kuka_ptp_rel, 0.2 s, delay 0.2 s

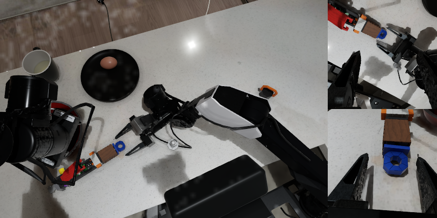R joints 37 143 -90 -29 57 -40, 344 116 19, -19 96 -19, 98 19 -1, 57. L joints -29 105 -123 79 12 -70, 360 199 221, 21 -8 -97, 67 -71 21, 66. Camera 186 51 718, 29 -13 -95, -41 -91 0

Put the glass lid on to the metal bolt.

R: PTP_REL {A1 -0.89, A2 -1.53, A3 1.03, A4 1.94, A5 -1.58, A6 -0.46}
R: GRIP(97.1)
L: GRIP(66.4)
